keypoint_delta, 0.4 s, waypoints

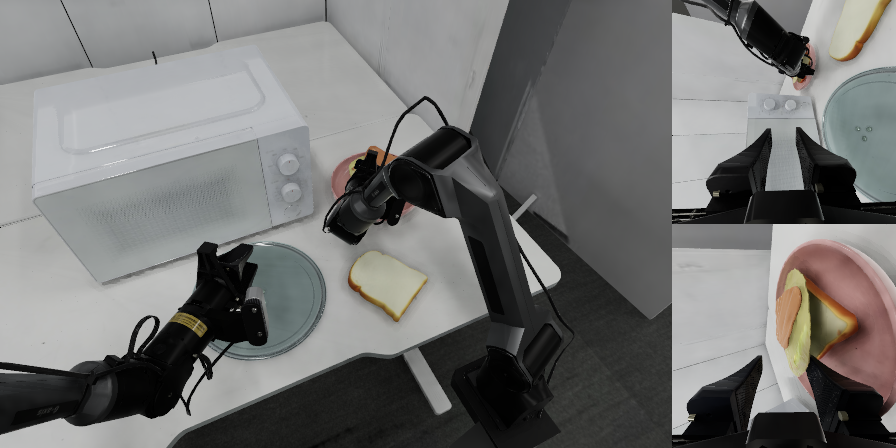R 70 652 670, 21 37 91, -24 92 -32, 56. L -134 537 371, 34 21 92, 5 97 -24, 30. Camera 727, 0 77 64, 100 0 0

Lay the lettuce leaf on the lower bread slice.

R497499497508496496512490504 L500500500500495500500504498
